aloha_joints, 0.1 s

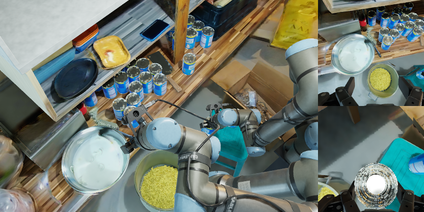R joints -32 -113 -141 -13 70 83, 396 -93 -66, 33 -16 -93, -44 -90 0, 74. L joints -46 -54 -110 -85 73 40, 375 364 412, 47 0 -88, 1 -100 0, 88. Camera 26 530 1263, 41 -30 -86, -60 -80 0
[-0.798, -0.949, -1.923, -1.485, 1.266, 0.701, 1.00, -0.558, -1.974, -2.459, -0.228, 1.226, 1.455, 0.85]

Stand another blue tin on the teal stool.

[-0.798, -0.949, -1.923, -1.485, 1.266, 0.701, 1.00, -0.530, -2.028, -2.608, -0.056, 1.215, 1.548, 0.39]
